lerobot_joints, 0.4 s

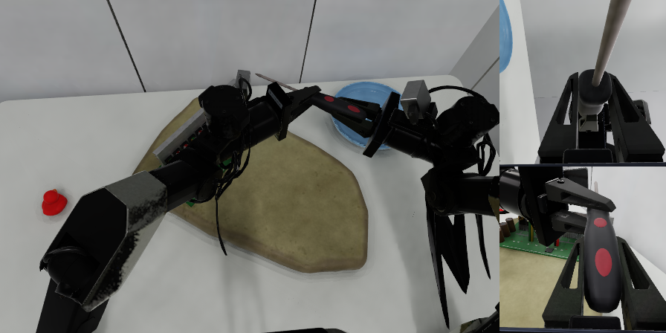R joints 2 107 -44 -66 57 0, 403 -175 203, 52 85 3, 85 -52 5, 26. L joints -42 133 -97 -39 -21 -88, 433 -131 205, 45 -89 3, -5 1 100, 25. Camera 62 6 646, 48 -4 -88, -7 -100 0
{"right_j1.pos": 2.2, "right_j2.pos": 107.1, "right_j3.pos": -44.4, "right_j4.pos": -66.4, "right_j5.pos": 56.7, "right_j6.pos": 0.0, "right_grip.pos": 27, "left_j1.pos": -41.9, "left_j2.pos": 133.0, "left_j3.pos": -96.7, "left_j4.pos": -39.0, "left_j5.pos": -21.4, "left_j6.pos": -88.1, "left_grip.pos": 26}

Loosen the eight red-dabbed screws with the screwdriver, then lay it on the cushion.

{"right_j1.pos": 2.0, "right_j2.pos": 107.4, "right_j3.pos": -44.7, "right_j4.pos": -66.5, "right_j5.pos": 57.2, "right_j6.pos": 0.2, "right_grip.pos": 0, "left_j1.pos": -41.9, "left_j2.pos": 133.1, "left_j3.pos": -97.1, "left_j4.pos": -38.7, "left_j5.pos": -21.4, "left_j6.pos": -88.1, "left_grip.pos": 46}
